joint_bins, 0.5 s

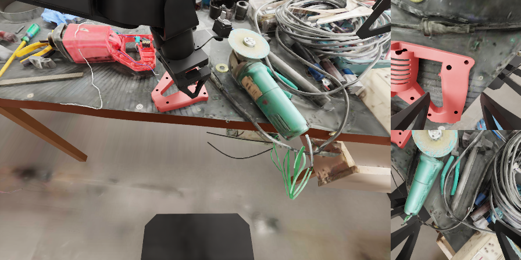R joints -84 65 66 -109 -96 5 88, 513 -269 182, 23 27 -94, 76 -65 0, 99. L joints 102 -25 -112 111 103 20 -61, 498 39 48, 6 -12 -99, -88 -48 1, 66. Torso joints 12. Base. Camera 217 25 329, 50 -1 -87, -1 -100 1

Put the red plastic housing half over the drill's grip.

128 128 128 128 128 128 128 253 123 129 125 128 125 128 132 172 128 128 128 128
